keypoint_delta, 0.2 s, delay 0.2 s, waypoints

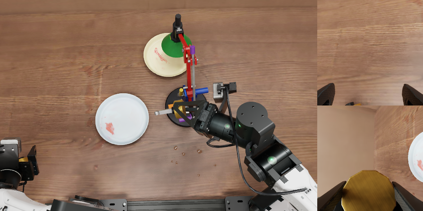R 44 634 205, -86 26 44, 30 95 3, 44. L -407 774 131, -13 60 79, 99 16 4, 69. Camera 917, -1 95 32, 100 1 0

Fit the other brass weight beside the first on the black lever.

R501501501513539500486455498 L489536470477507502474529456
